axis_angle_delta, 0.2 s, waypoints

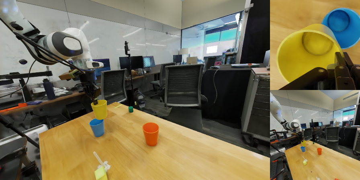R 502 147 197, 3 -9 -100, -25 96 -9, 4. Camera 361 -370 381, 61 74 -28, 75 -65 -10

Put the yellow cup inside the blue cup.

position: -1.2 1.9 0.0; rotation: -0.76 0.10 -0.65 2.4; gripper: 0.0
